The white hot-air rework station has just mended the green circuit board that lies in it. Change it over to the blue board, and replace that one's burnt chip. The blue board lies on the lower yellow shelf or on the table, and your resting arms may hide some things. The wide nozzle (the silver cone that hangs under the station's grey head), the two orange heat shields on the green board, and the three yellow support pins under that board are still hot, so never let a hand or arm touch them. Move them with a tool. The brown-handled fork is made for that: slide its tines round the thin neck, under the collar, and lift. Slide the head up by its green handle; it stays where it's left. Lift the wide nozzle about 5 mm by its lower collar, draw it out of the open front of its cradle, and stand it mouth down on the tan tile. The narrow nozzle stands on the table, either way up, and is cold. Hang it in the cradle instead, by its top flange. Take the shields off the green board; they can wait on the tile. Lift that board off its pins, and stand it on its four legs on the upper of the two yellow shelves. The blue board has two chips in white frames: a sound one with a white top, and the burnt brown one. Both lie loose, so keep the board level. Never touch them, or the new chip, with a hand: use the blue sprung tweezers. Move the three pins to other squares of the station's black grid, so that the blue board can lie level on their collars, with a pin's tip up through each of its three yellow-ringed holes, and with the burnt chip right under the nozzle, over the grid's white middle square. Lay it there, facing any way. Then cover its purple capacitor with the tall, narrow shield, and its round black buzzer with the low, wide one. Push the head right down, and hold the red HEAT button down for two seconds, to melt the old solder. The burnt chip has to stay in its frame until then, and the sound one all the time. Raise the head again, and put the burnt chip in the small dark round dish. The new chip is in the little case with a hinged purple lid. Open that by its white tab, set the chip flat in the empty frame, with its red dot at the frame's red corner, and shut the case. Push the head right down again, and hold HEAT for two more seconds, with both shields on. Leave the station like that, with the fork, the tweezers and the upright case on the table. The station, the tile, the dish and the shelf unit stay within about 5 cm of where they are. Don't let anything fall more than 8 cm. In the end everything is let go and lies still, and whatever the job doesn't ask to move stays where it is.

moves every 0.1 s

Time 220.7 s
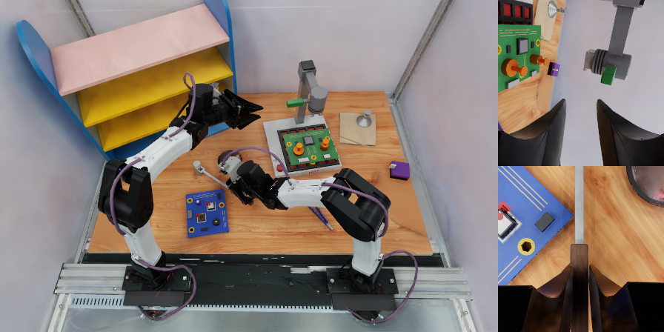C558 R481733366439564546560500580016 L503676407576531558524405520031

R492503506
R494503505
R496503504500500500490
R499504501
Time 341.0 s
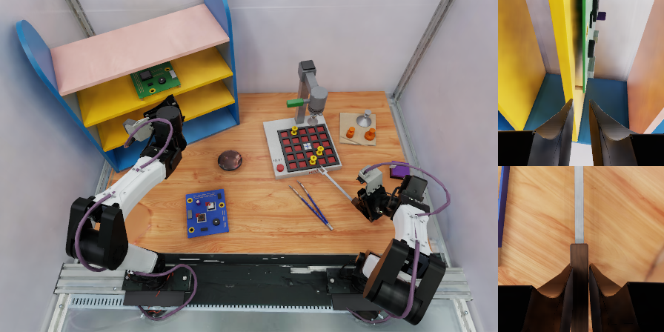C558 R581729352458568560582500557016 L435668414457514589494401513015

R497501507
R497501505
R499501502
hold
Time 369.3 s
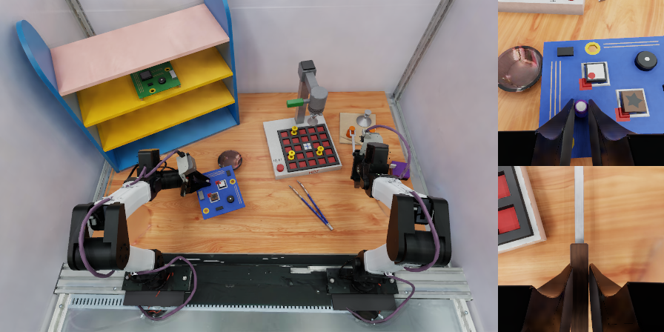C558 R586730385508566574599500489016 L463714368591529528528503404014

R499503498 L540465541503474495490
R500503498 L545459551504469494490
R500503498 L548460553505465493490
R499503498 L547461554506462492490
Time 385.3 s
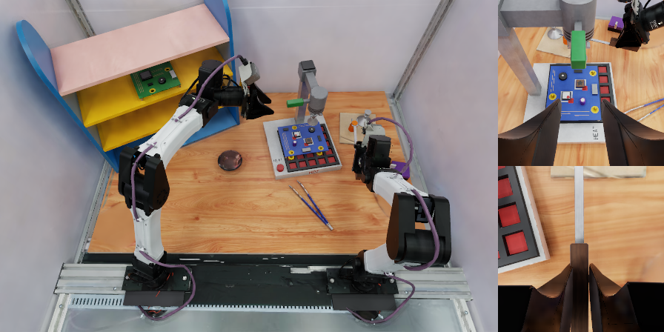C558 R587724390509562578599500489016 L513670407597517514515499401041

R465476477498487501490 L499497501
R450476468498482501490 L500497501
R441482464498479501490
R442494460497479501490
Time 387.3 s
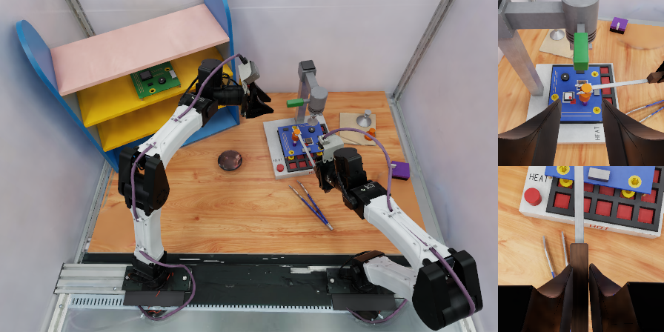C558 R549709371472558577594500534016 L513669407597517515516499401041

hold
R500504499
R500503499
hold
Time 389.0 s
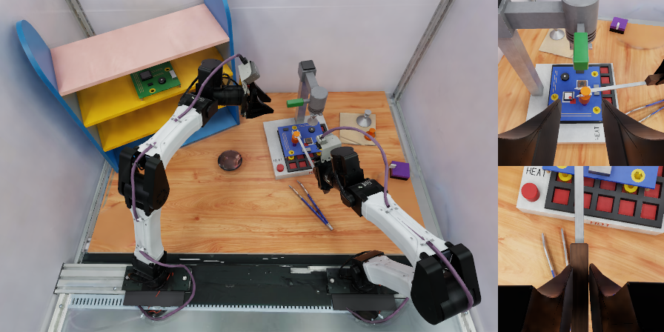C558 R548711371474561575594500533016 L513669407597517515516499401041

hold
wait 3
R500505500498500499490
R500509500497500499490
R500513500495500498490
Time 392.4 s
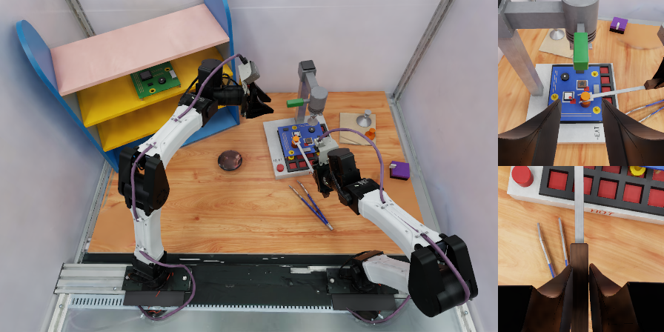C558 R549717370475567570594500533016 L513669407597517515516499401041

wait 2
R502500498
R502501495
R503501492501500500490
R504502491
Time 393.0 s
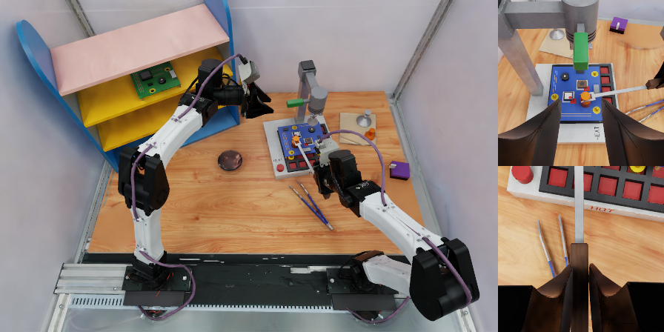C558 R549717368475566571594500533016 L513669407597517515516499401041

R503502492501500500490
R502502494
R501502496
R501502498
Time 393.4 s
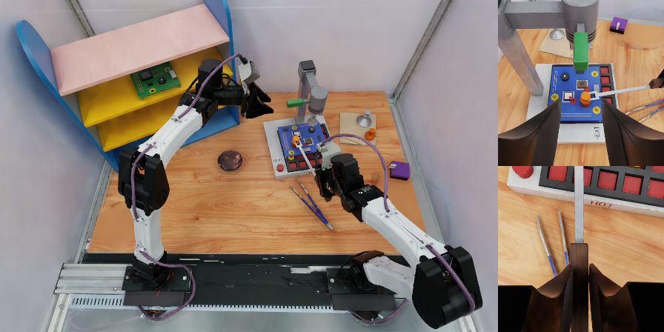C558 R550717367475565571594500533016 L513669407597517515516499401041

hold
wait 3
R502503494
R505505488
R509505478
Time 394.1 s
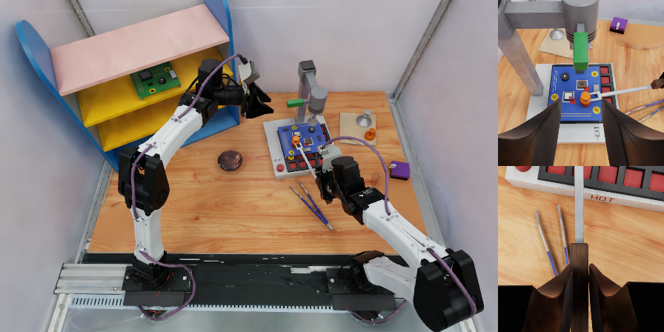C558 R551718364475566571594500533016 L513669407597517515516499401041

R511503471
R515489478502502502490
R519478487503505503490
R526475501503508502490
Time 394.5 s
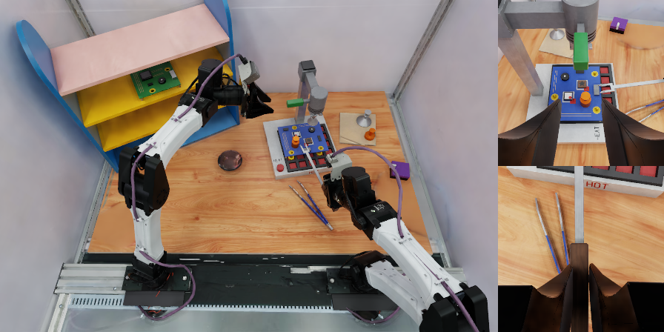C558 R556715358476562575595501530016 L513669407597517515516499401041

R532475509502510500490
R541493515501515499490
R548510518500518499490
R557526517500522499490
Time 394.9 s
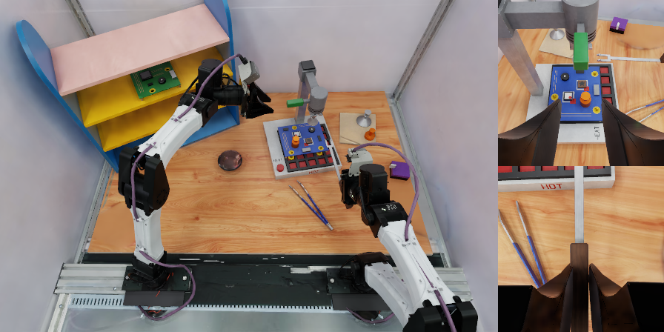C558 R570714360491562578600502510016 L513669407597517515516499401041

R562535517500524499490
R560535515500523498490
R556526516503522498490
R544509529507516497490
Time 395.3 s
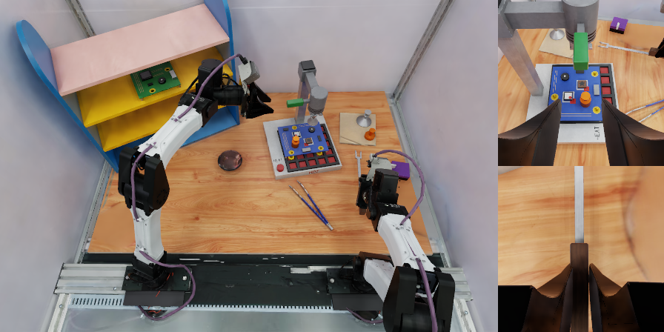C558 R588729361511569571599502483016 L513669407597517515516499401041

R536495539510512496490
R525494544508506497490
R519496543505503498490
R514490537506502498490
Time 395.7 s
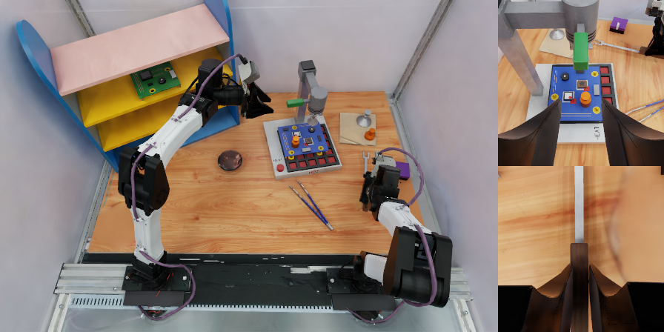C558 R593735367515571569597501477016 L513669407597517515516499401041

R511487529506502498490
R508484522507501497490
R508483519507501498490
R508484518506501498490
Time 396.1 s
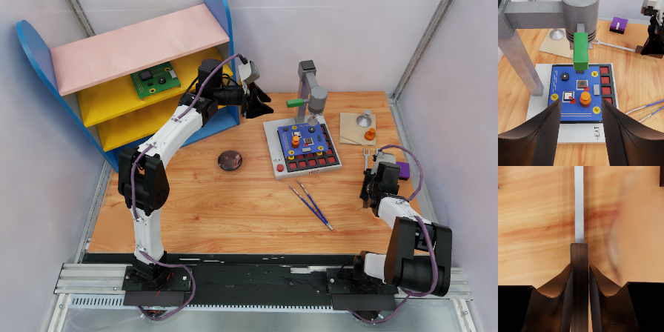C558 R594736369516570569597501477016 L513669407597517515516499401041

R507485517506501498490
R507485517506501498490
R506487514505501498490
R505492509503501498490
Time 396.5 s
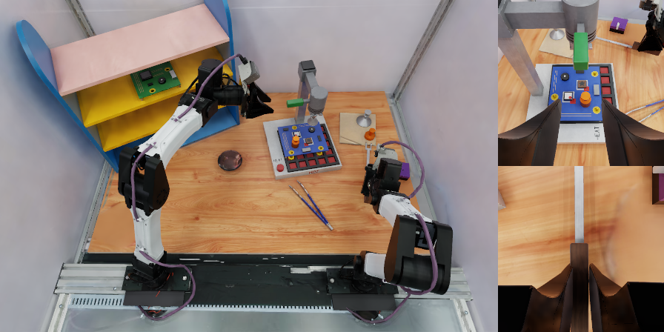C558 R595732373517567572597501477016 L513669407597517515516499401041

R503497503
R502500500
R501501498
R501501499
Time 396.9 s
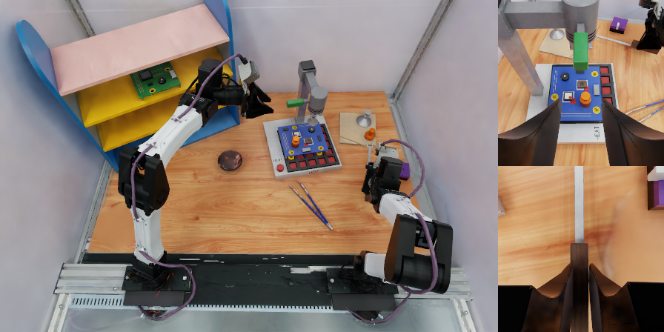C558 R595732374518566573597500476016 L513669407597517515516499401041

R500501499
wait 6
R501501504
R503502508
R503503509
R503503508
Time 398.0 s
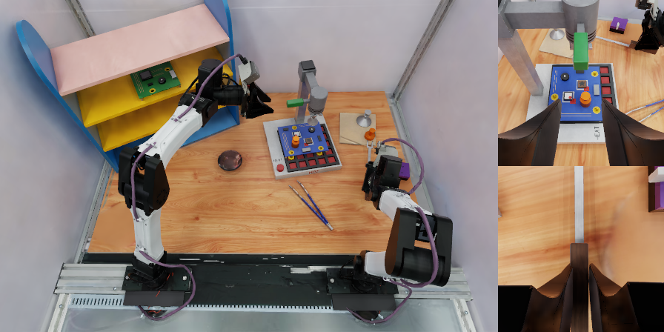C558 R596733375518568571597500476016 L513669407597517515516499401041

R502500506
R502497506
R502495505
R502495505
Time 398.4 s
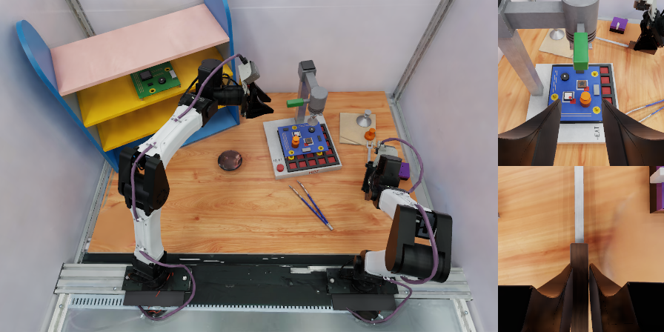C558 R596734375518568571597500476016 L513669407597517515516499401041

R501496504
R501496504
R501497503
R500497502
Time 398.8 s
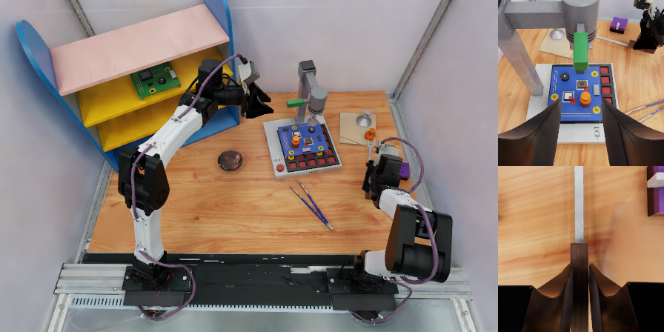C558 R597733376518567572597500475016 L513669407597517515516499401041

hold
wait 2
R501499505
R503499509
R504499513
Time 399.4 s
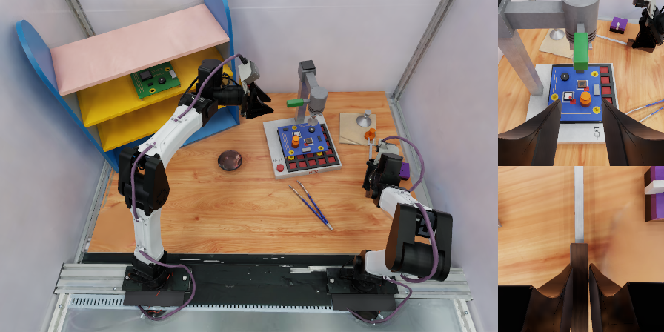C558 R597732378519566572597500475016 L513669407597517515516499401041

R504501514
R503502513
R503502513
R503502514
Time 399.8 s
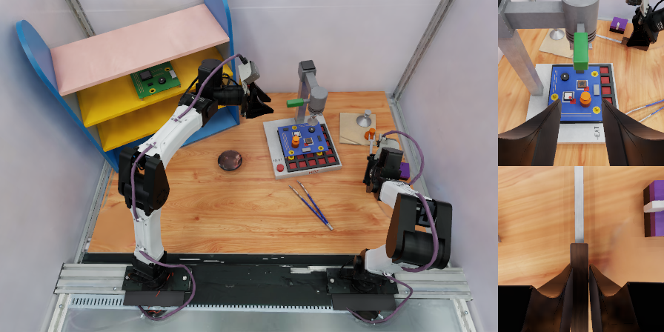C558 R599732382519566572597500475016 L513669407597517515516499401041

R503502514
R503502514
R503502514
R503502512
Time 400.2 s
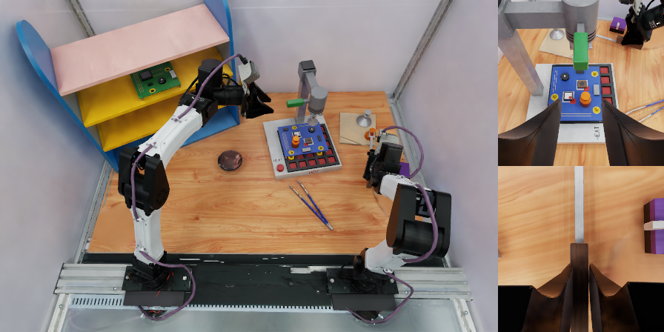C558 R600732386519566572597500475016 L513669407597517515516499401041

R502502510
R501502505
R500502501
R500502500
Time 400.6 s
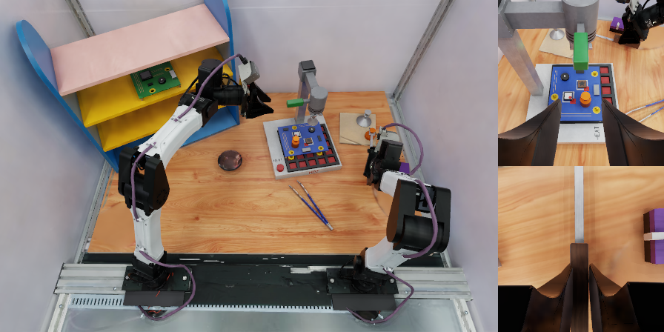C558 R600732389519566573597500475016 L513669407597517515516499401041

R499502499
R499502499
R499502499
R499502499
R500502499
R499502500
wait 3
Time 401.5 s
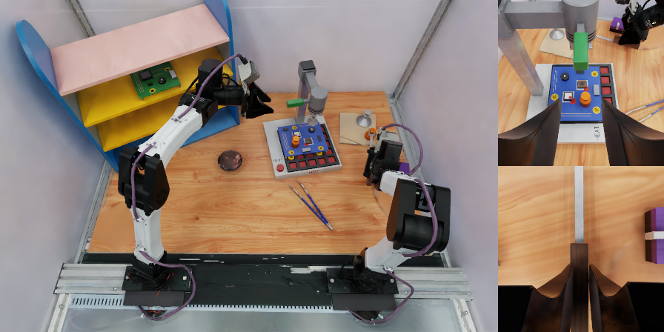C558 R600733389519567572597499475016 L513669407597517515516499401041

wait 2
R500494501502500500490
R501488502504500499490
R501484503505500499490
R500480503506500498490
R500477504507500498490
R501475504507500498490
R497475501507499498490
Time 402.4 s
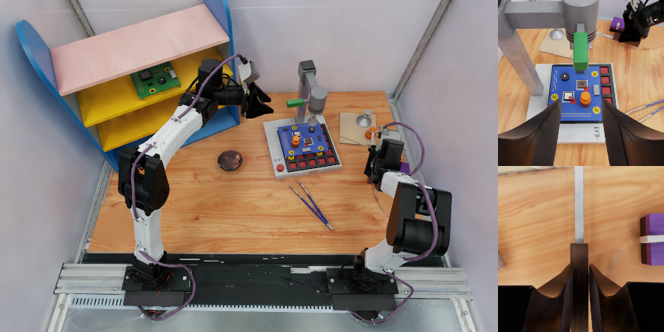C558 R600730389519564574597499475016 L513669407597517515516499401041

R492473499506498499490
R477479490502495500490
R463488479498492501490
R442479481498486501490
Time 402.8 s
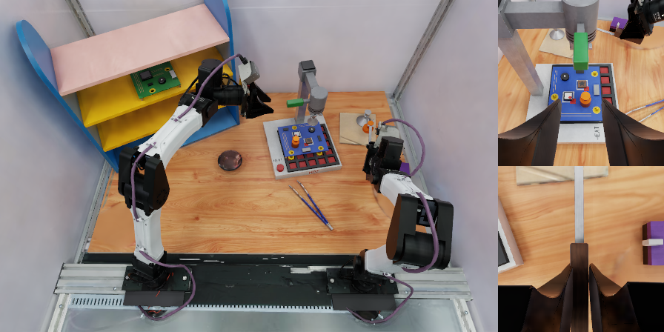C558 R595722389515560578598500481016 L513669407597517515516499401041

R431470483499483501490
R428468483500483501490
R432466485501484501490
R444469489502486501490
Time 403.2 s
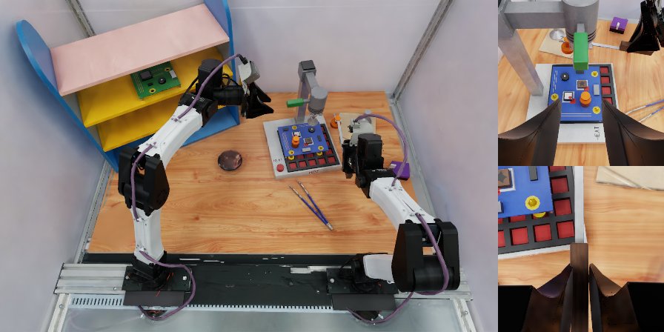C558 R571712386496558581600500505016 L513669407597517515516499401041

R453473491502488501490
R467489495500490501490
R476501499498491500490
R487510500497495500490
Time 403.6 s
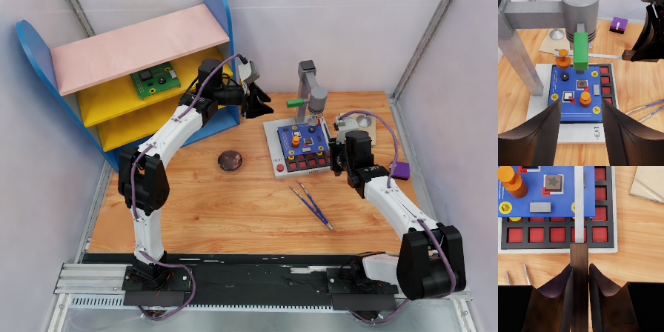C558 R561709386488558581599500515016 L513669407597517515516499401041

R492515500495497500490
R493511499496498500490
R494504499
R494499499
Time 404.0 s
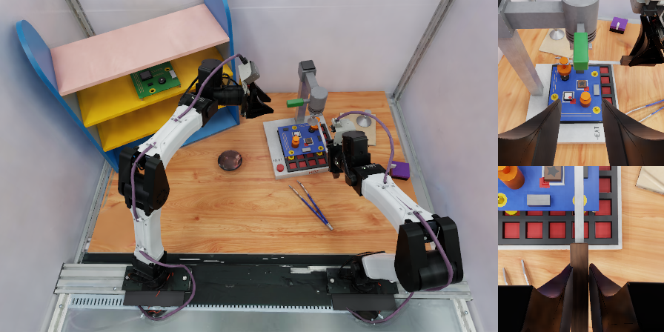C558 R561712386487561578599500516016 L513669407597517515516499401041

R495498499
R495498499
R496498499
R497498499
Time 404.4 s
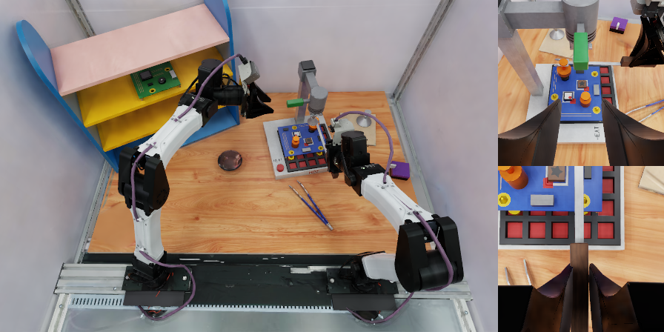C558 R560712386486561578599500517016 L513669407597517515516499401041

R498499499
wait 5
R500502501499500500490
R499505501498500500490
R499505501
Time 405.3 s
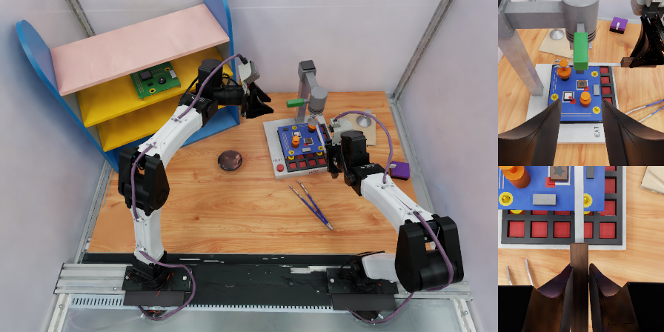C558 R559712385486561578598500518016 L513669407597517515516499401041

R499505501
R499505501
R499505501
R500504501
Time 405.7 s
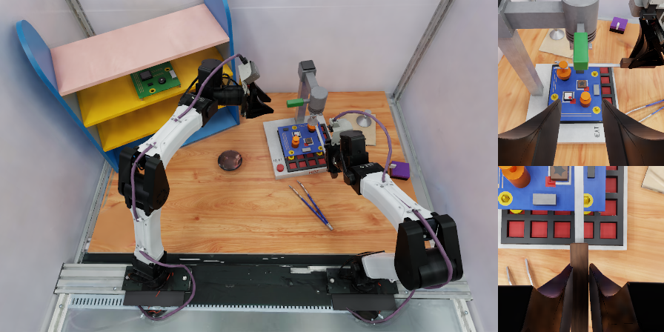C558 R559713386486562577598500518016 L513669407597517515516499401041

R500503500
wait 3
R500503500499500500490
R500506500498500500490
R500510500497500499490
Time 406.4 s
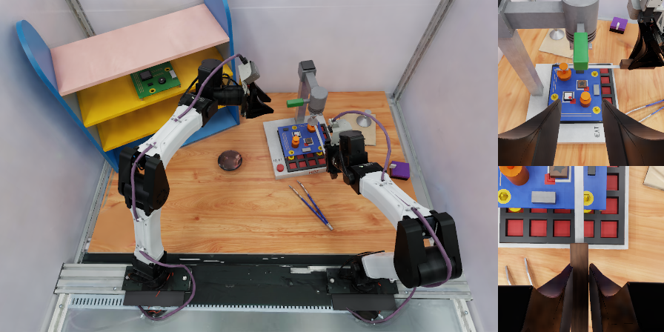C558 R559714386486563576598500518016 L513669407597517515516499401041

R500512500496500499490
R500511500497500499490
R500508499
R500505500
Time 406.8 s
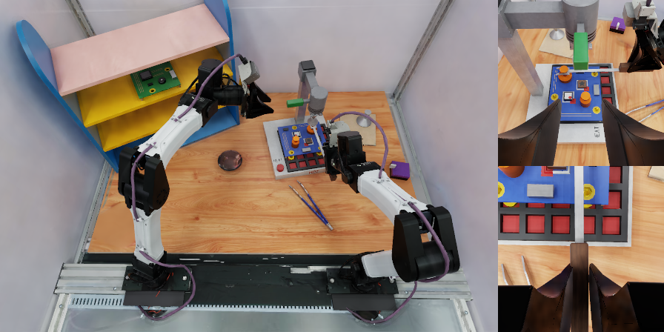C558 R559717386486566574598500518016 L513669407597517515516499401041

R501503500
R501503500
R501503500
R501503500
R501503500
R501503500
R501503499
R501503499
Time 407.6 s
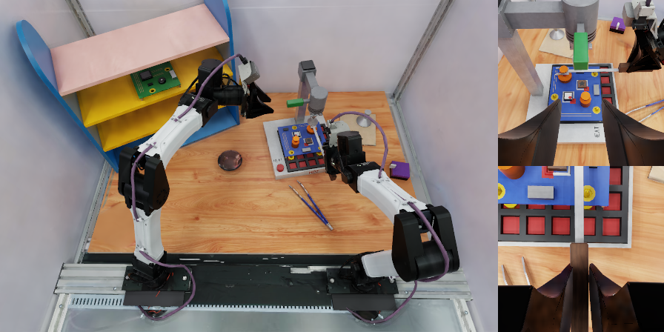C558 R559717386486566574598500518016 L513669407597517515516499401041

R501503498
R501503498
R501504497
R501504497
R501504497498500500490
R501504497
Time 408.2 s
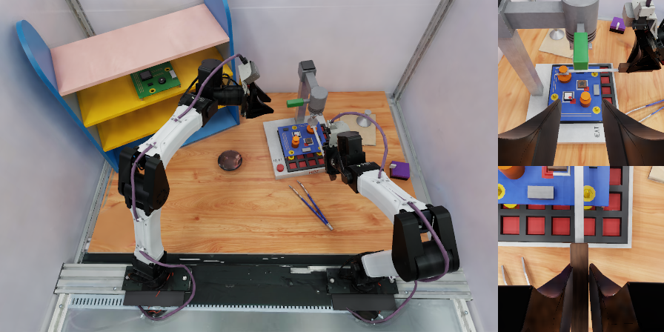C558 R559717386486565574598500518016 L513669407597517515516499401041

R501503497
R501503497
R501503497
R501502498
R500502498
R500502498
R501502498
R501501498
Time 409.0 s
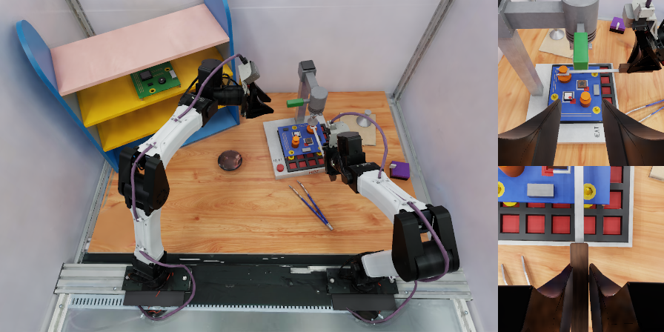C558 R559718385486566574598500518016 L513669407597517515516499401041

R500501499
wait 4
R501499498
R501500496499500500490
R501500496
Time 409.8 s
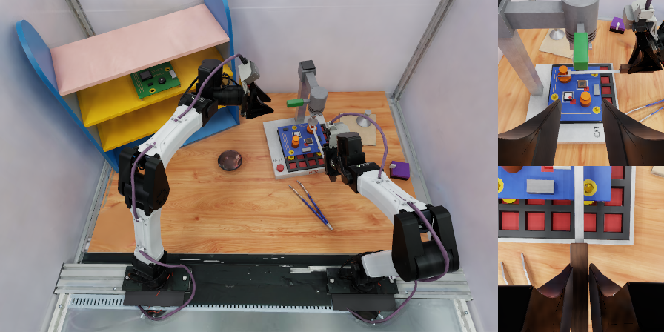C558 R559718385486567573598500518016 L513669407597517515516499401041

R500499496
R500498497
R500497498
R500497499
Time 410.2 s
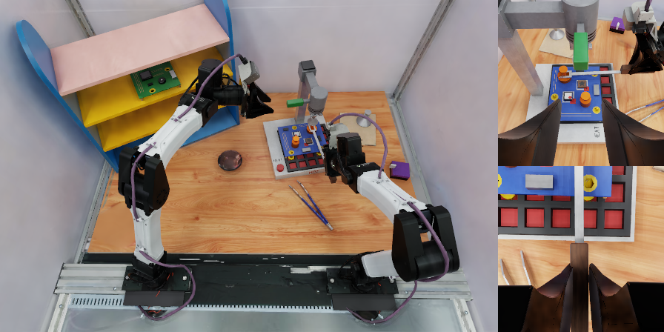C558 R559719384486568572598501518016 L513669407597517515516499401041

R500496499
R500496500
R500496500
R500496500
R500497500
hold
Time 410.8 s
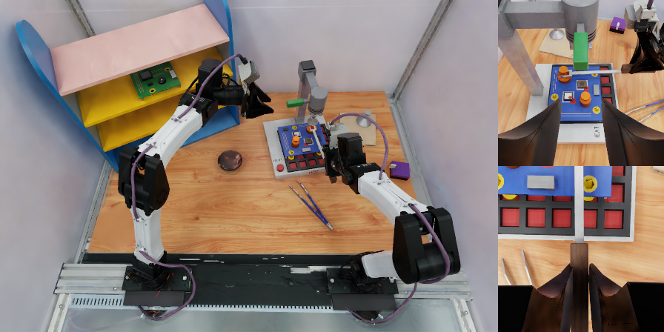C558 R559718384486567573598501518016 L513669407597517515516499401041

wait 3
R500500499
R501500496
R501500497
R501499498
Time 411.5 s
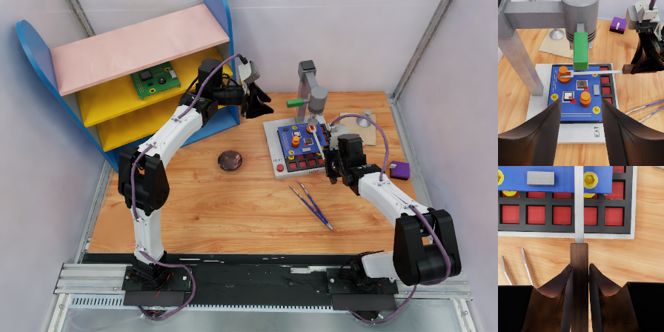C558 R559718383486567572598501519016 L513669407597517515516499401041

hold
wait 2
R501500494
R502501489
R504502481
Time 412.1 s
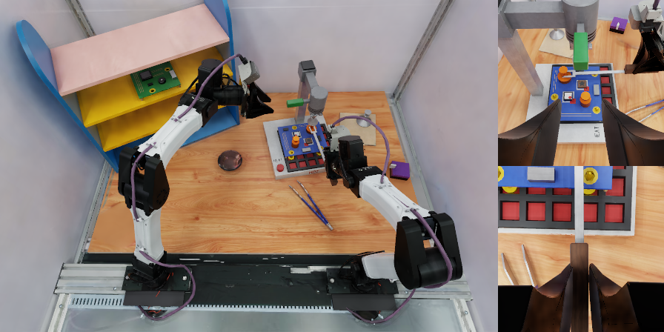C558 R559718381486567573598501519016 L513669407597517515516499401041

R505503477499500500490
R507500471497499499490
R508498466496498499490
R513495468496498499490
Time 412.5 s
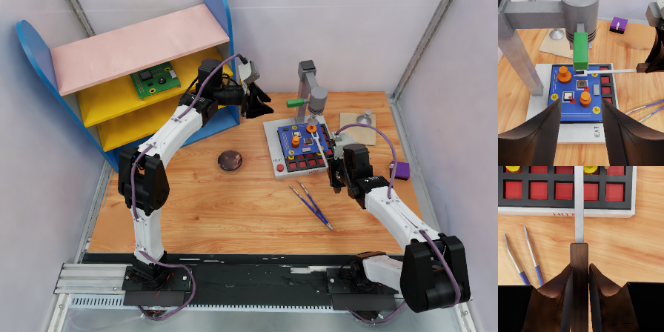C558 R561716373485567573598502519016 L513669407597517515516499401041

R518495472497497499490
R530499475496499498490
R539504475496500498490
R554514473495505497490
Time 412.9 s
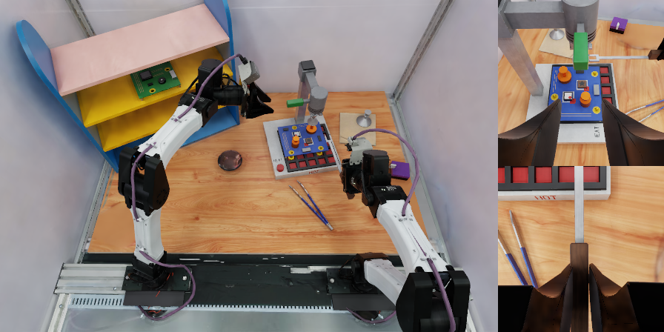C558 R572713366488566574599502514016 L513669407597517515516499401041

R562522473495508497490
R564530474493509497490
R563534477492509498490
R552530482493506498490
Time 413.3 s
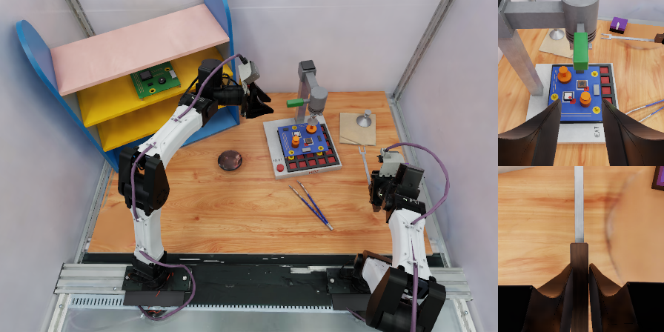C558 R592719359501570572600501498016 L513669407597517515516499401041

R544526487496504499490
R533523493499500498490
R528523498501499498490
R519519499
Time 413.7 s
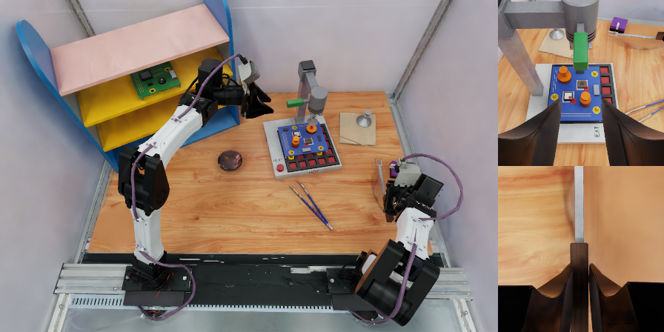C558 R605729353507574567599501488016 L513669407597517515516499401041

R511515498501498499490
R505506501502497499490
R502502503502497499490
R501501504501497499490
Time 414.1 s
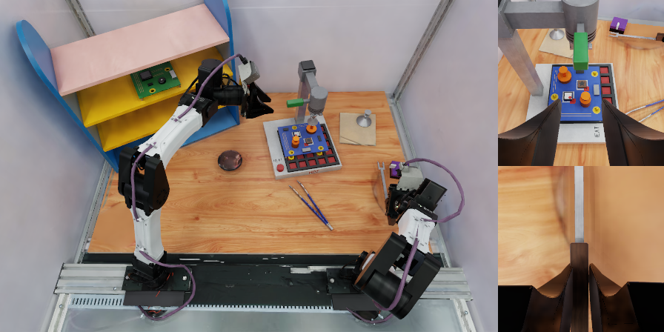C558 R607731352508574567599501488016 L513669407597517515516499401041

R500501504
R500501503
R500502503
R501501502
R500501502
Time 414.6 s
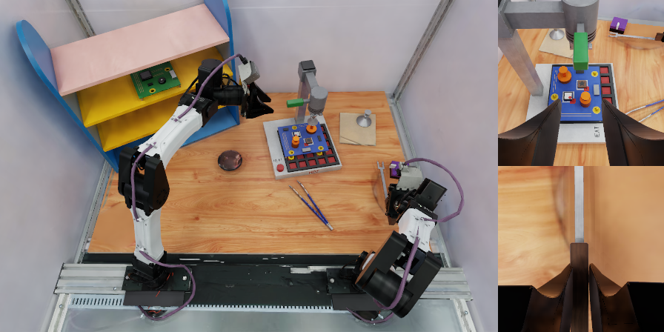C558 R607731352507574567599500489016 L513669407597517515516499401041

hold
hold
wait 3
R505501501501499499490
R509502501502498498490
